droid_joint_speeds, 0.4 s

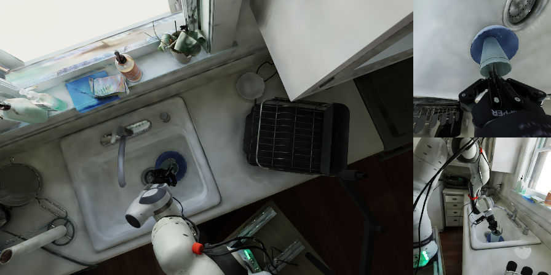R joints -4 26 9 -130 -79 140 141, 533 -46 -26, 23 -56 -80, 91 41 -2, 8. Camera 438 -192 1151, 9 -8 -99, -64 -77 0

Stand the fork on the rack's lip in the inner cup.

[0.01, 0.00, 0.00, 0.00, 0.02, 0.00, -0.01, 0.66]
